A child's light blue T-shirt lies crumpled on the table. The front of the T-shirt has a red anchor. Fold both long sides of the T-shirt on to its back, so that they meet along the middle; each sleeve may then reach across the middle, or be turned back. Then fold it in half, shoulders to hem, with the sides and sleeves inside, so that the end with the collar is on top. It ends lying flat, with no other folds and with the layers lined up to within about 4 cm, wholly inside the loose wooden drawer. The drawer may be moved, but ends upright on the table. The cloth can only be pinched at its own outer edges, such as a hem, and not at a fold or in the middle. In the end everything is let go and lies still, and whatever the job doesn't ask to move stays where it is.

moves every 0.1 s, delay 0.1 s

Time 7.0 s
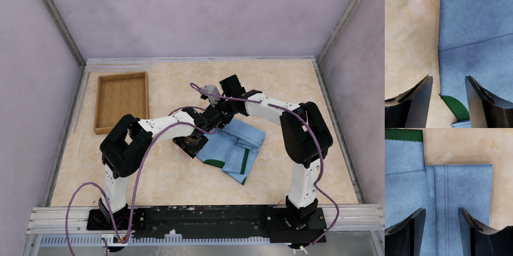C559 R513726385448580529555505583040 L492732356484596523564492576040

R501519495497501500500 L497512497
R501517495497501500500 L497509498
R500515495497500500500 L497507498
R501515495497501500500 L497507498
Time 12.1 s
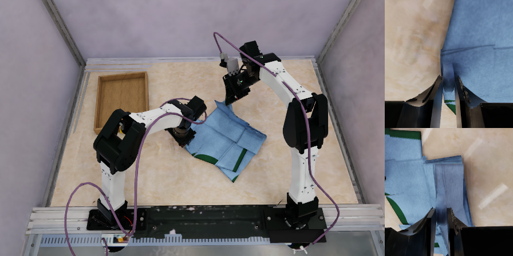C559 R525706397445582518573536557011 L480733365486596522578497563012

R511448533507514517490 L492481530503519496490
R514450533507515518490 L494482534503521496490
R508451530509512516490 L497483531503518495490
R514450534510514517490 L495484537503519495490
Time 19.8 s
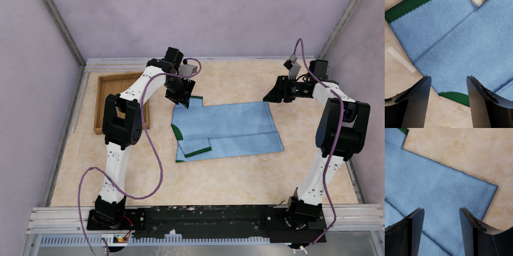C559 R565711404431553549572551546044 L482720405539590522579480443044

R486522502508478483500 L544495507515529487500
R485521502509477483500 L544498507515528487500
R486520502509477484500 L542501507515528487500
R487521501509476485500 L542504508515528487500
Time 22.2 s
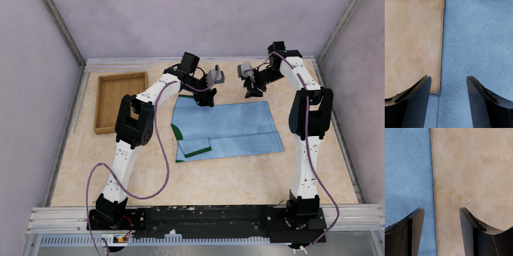C559 R544715415428568511496480598044 L512720409577563510514498401044

R501520492494498497500
R501518493495499497500
R501513494496499498500
R501505497
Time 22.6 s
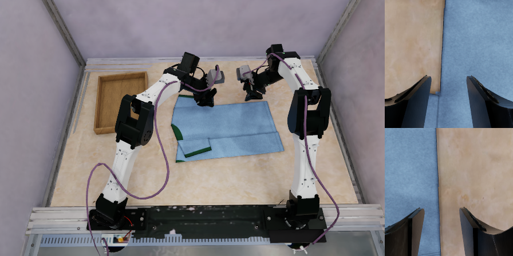C559 R545719414429571507494483598044 L512720409577563510514498401044

R500500498
hold
hold
hold
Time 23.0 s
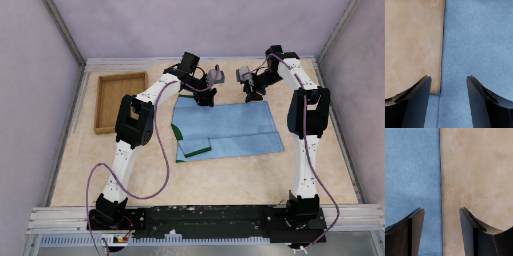C559 R545720413430571506493485599044 L512720409577563510514498401044

hold
R500507500499501500500
R500515499497501500500
R500524499496502500500 L501511502500501500500
R501530499495502500500 L503519503499503500500
R501531499495503500500 L504525504499504500500
R501522501497503500500 L504523503499504500500
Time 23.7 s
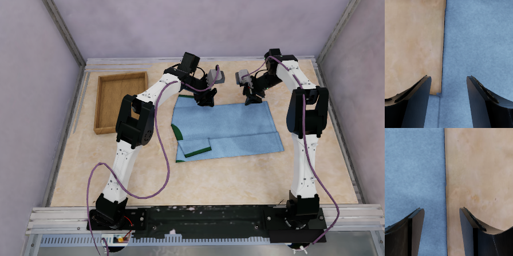C559 R545725412430572504493488599044 L513721410577563510514498401044

R501516503498503500500 L502521499499503500500
R501511504 L502515498500503499500
R501511504 L503512499500503498500
R501512503 L503514499500503498500
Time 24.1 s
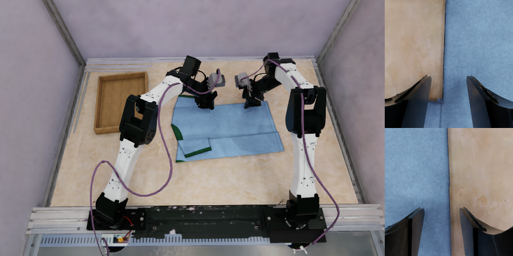C559 R545729411430572503494490599044 L513727411576564508512498401044

R501512502 L503517499500503499500
R501512502498502500500 L502515499
R501513502 L502514499
R501514502 L502512499
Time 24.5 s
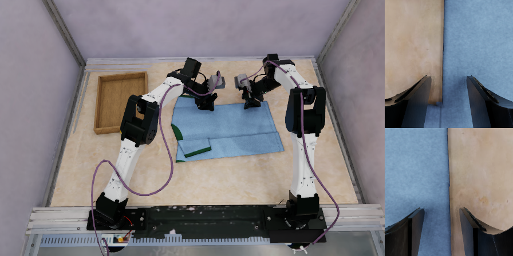C559 R545731411430572503494491599044 L513730411576564507511497401044

R501511503 L502512499
R501510503 L502512498
R501510503 L501513497
R501510503 L500513496
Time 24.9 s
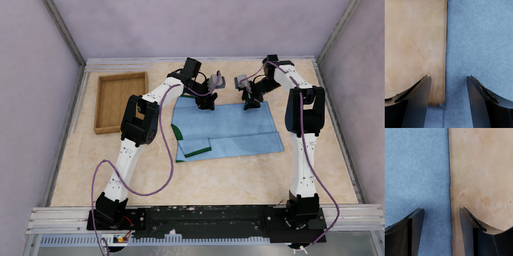C559 R545732411430572502495492599044 L514730412577564508511499401044

R501510503 L500513495
R501509502500502500460 L500512496498502499460
R501509502500501500460 L500511496499502499460
R501508505502500500467 L500511496498501499467
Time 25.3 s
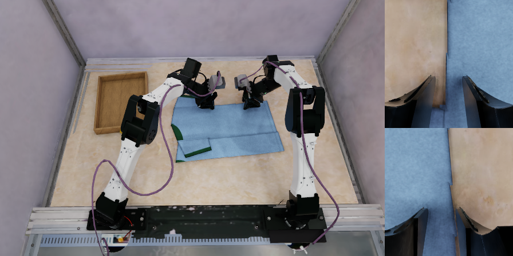C559 R545733412430571503497492600023 L514731412577563507511499401022

R501507498499500500488 L500508496499501499489
R501507497498500500488 L499506497499500500489
R501507497498500500488 L499506497498500501489
R501507497 L496506497498499502490
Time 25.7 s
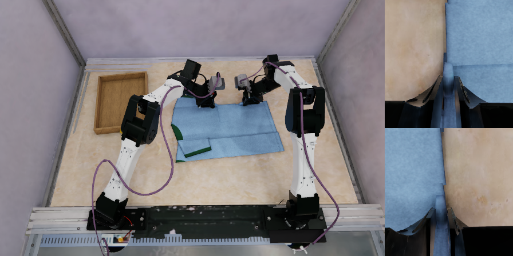C559 R545733413430571505497490599012 L515731412579561506509499400012

R501507497 L495507496498499503490
R501507497 L495507496498499503490
R501507497 L496506497498499503490
R501507497 L496506497498499503490
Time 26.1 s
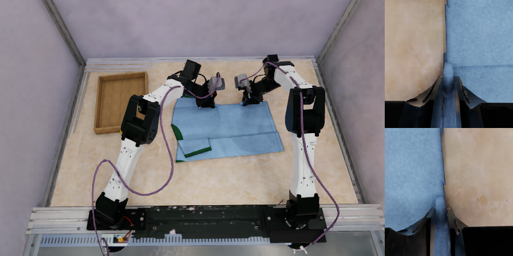C559 R545733413430571505497490599012 L515732412579561506509499400012

R501507497 L495505497498499503490
R501507497 L496505497498499503490
R501507497 L496505497498499503490
R501507497 L496504498498499503490
R501507497 L496504498498499503490
R501507497 L496504498498499503490
R501507497 L496504498498499503490
R501507497 L496504498498499503490
R501507497 L496504498498499503490
R501507497 L496504498498499503490
R501507497 L496504498498499503490
R501507497 L497504498498499503490
R501494493 L497491493499499503490
R502481489 L497478489
R502460481497500499490 L497458481
R503439475497500499490 L499437476500499502490
R504421465 L503419472504500500490
R503423473 L506422482507500497490
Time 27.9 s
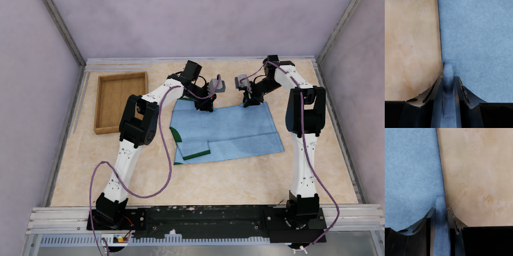C559 R545731409431572501497495600012 L512730405575566503509494401012

R503415471504499501490 L508414481510500495490
R503421464507498501490 L508419477514499494490
R504426454509498501490 L507423468516499495490
R503439462509498501490 L508434478515499495490
